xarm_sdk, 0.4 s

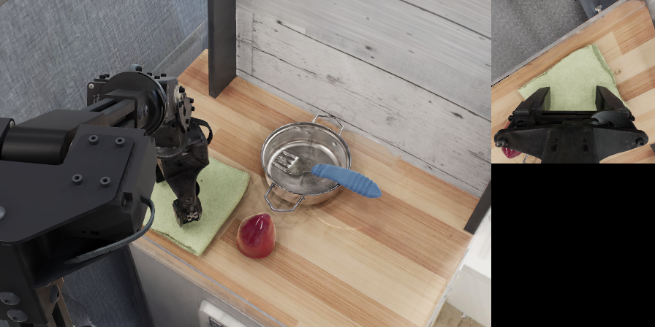R 244 136 28, 1 1 -100, 51 86 1, 52. Camera -18 -132 612, 47 32 -82, 56 -83 0
arm.set_servo_cartesian([243.6, 135.8, 28.0, 179.4, 0.3, 149.5])
arm.set_gripper_position(850)

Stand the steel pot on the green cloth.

arm.set_servo_cartesian([252.0, 125.9, 42.1, 179.5, 0.1, 163.8])
arm.set_gripper_position(467)
